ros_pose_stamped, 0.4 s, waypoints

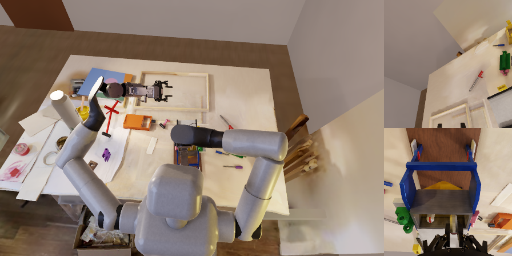R 381 14 177, 40 4 -92, -11 99 0, 11. L 529 93 382, 45 -77 -44, -72 -3 -69, 32. Camera -195 -36 1152, 57 1 -82, 6 -100 3
right_pose: {position: {x: 0.3806, y: 0.0140, z: 0.1768}, orientation: {x: -0.052, y: 0.978, z: 0.012, w: 0.203}}
right_gripper: {position: 0.0115}
left_pose: {position: {x: 0.5295, y: 0.0931, z: 0.3824}, orientation: {x: 0.488, y: -0.696, z: 0.525, w: 0.042}}
left_gripper: {position: 0.0317}

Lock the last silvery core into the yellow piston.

right_pose: {position: {x: 0.3802, y: 0.0140, z: 0.1656}, orientation: {x: -0.053, y: 0.978, z: 0.011, w: 0.203}}
right_gripper: {position: 0.0000}
left_pose: {position: {x: 0.5302, y: 0.0932, z: 0.3826}, orientation: {x: 0.486, y: -0.697, z: 0.525, w: 0.041}}
